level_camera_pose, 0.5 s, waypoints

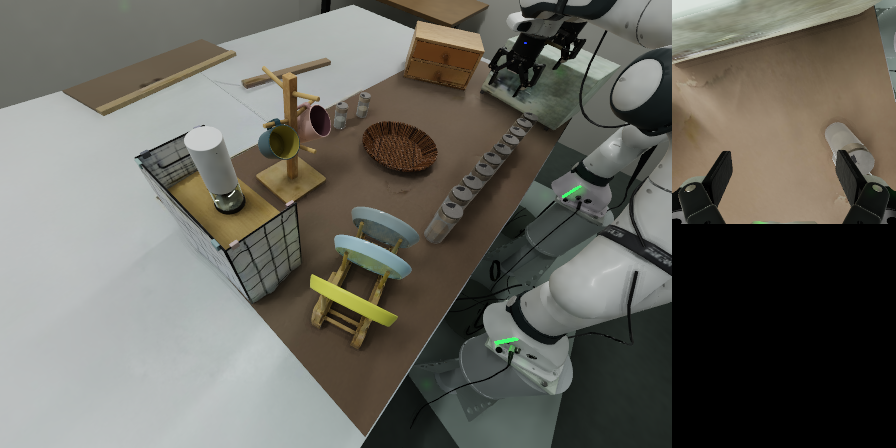R 820 376 1060, 0 100 0, 43 0 -90, 87. L 595 399 869, 3 100 0, -63 2 77, 87. Camera 619, 9 81 58, 99 -11 0
R705594515500600500543500410087 L649600467503600500437502577087

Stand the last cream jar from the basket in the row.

R705594515500600500542500409087 L648599471500600501437500578087
